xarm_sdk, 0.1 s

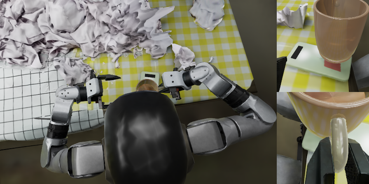R 167 -92 111, -2 73 -68, 100 0 -3, 10. L 185 50 143, -1 -96 -29, -100 1 2, 82. Camera 47 11 755, 19 -4 -98, -18 -98 0
right.set_servo_cartesian([167.1, -92.1, 111.0, -177.4, -47.1, 87.9])
right.set_gripper_position(101)
left.set_servo_cartesian([184.9, 50.0, 143.0, 176.4, -73.3, -87.0])
left.set_gripper_position(850)

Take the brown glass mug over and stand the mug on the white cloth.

right.set_servo_cartesian([172.7, -84.8, 113.8, -177.9, -47.9, 88.1])
right.set_gripper_position(0)
left.set_servo_cartesian([184.4, 43.4, 145.2, 179.2, -73.8, -91.8])
